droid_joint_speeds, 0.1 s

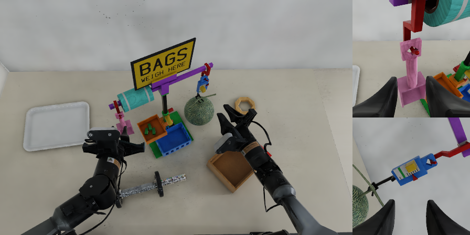R joints 12 75 -33 -27 -36 -36, 375 -167 286, 90 43 -11, 31 -43 85, 33. L joints -52 66 -52 61 51 -80, 307 153 313, 87 -3 -48, -2 -100 1, 31. Camera -2 -7 1046, 43 -1 -90, -2 -100 0

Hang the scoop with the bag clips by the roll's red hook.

[0.00, -0.01, 0.00, 0.00, 0.01, 0.01, 0.68, -0.13, -0.06, -0.01, -0.02, 0.15, 0.00, 0.69]
